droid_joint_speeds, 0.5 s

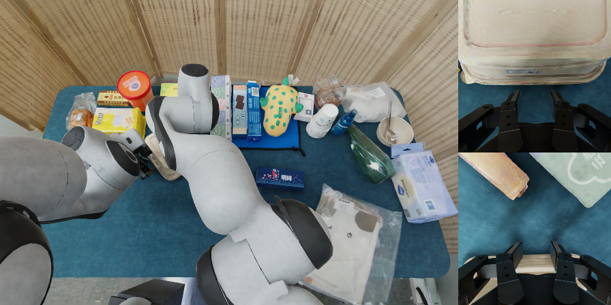R joints 45 61 -18 -64 33 115 16, 581 207 19, -22 14 -97, -67 -74 4, 38. L joints 8 18 0 -143 -47 165 51, 467 332 28, 16 -17 -97, -69 -73 1, 37. Camera 242 10 845, 36 5 -93, 15 -99 0

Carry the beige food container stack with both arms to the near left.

[-0.01, -0.01, 0.02, -0.01, -0.02, 0.01, 0.00, 0.55, 0.04, -0.01, -0.03, -0.01, 0.03, 0.01, -0.02, 0.57]
